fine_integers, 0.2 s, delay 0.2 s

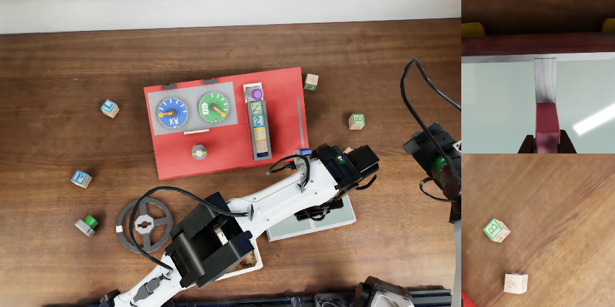R 270 -359 230, 56 -22 -80, -69 -66 -29, 88. L 219 -154 56, -1 0 -100, 17 -99 0, 11. Camera 34 36 895, 36 -2 -93, -4 -100 1
26997,-35899,23038,-26528,12684,-9802,8768,21879,-15381,5591,-31281,-2617,188,1104

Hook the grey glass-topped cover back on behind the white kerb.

26986,-35897,23061,-26510,12700,-9828,8812,21943,-15294,8124,-31327,-2619,81,0
